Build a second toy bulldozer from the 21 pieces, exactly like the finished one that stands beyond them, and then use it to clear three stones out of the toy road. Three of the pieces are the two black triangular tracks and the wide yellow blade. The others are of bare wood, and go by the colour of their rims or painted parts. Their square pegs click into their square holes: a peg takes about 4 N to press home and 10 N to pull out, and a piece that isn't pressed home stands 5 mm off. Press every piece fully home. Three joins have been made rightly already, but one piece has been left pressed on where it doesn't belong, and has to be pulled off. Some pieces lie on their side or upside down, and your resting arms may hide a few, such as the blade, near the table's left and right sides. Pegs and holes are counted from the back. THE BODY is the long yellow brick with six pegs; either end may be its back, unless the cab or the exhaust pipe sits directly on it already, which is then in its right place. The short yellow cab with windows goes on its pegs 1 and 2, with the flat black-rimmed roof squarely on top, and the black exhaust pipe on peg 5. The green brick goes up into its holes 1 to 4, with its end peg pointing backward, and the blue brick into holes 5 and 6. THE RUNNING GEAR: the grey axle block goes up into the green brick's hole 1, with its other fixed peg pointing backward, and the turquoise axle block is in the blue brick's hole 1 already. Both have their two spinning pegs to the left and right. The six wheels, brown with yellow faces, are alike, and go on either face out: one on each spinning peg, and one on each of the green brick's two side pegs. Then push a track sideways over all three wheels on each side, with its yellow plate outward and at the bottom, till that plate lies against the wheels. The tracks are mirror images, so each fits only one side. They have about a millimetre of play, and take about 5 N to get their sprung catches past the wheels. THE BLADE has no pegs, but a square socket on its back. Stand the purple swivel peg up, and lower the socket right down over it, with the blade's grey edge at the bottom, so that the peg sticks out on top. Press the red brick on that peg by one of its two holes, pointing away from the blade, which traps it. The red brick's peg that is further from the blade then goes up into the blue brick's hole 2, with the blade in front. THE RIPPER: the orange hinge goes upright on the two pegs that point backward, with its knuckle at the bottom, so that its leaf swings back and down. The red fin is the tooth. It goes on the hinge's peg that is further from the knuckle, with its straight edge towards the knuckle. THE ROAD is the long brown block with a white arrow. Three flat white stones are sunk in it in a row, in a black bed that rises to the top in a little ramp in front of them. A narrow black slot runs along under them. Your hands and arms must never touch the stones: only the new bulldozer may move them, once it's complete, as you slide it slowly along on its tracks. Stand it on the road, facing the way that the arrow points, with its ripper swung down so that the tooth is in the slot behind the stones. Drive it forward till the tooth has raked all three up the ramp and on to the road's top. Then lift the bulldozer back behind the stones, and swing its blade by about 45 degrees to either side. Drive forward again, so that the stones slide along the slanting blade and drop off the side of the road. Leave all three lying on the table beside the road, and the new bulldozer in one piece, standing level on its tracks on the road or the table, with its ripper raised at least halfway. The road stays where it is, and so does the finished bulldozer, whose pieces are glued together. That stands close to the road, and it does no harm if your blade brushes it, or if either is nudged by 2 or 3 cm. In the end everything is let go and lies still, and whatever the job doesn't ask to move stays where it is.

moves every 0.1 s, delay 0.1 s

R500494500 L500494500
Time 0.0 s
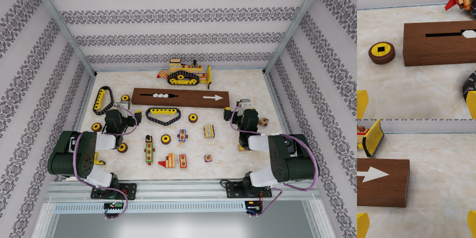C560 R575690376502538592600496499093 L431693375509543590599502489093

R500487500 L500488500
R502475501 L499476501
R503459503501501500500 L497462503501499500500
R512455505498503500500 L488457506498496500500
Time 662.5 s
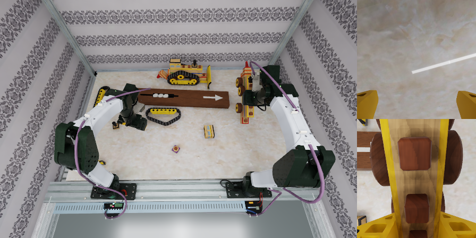C560 R581661369502586550600498498031 L439689349500600502596500472075

L458501486496500500500
L459501484496500500500
L460501482496501500500
L461501479496501499500
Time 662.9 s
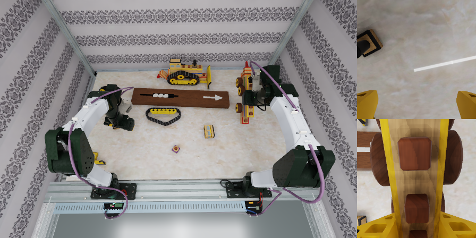C560 R581661369502586550600498498031 L425689347499600502597501478075

L462502477496501499500
L464502475496500499500
L466502473496500499500
L467502471496500499500
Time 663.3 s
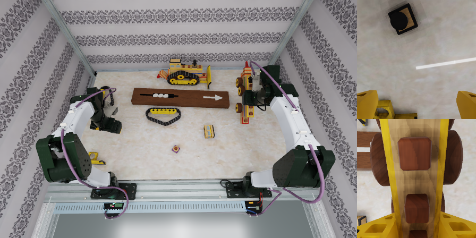C560 R581661369502586550600498498031 L411688341499600502599502484075

L468502470497501498500
L471502467497501498500
L473503465496500498500
L475503464496500497500
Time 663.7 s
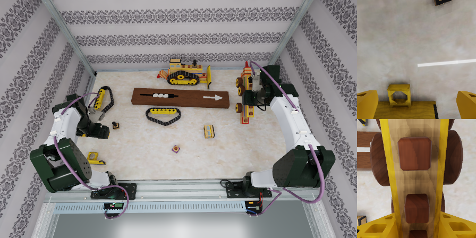C560 R581661369502586550600498498031 L397687331497600503600503492075

L479506464496500497500
L483509465497501497500
L489510469497502497500
L491508476498503497500
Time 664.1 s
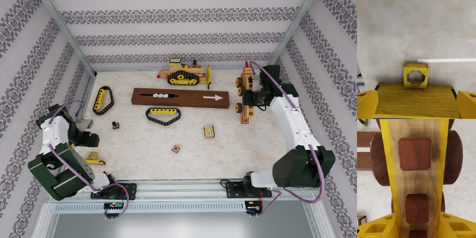C560 R581661369502586550600498498031 L389688322498600501600502499075

L496506487499504498500
L500510494499505498500
L503514498499505498500
L502516500500504498500
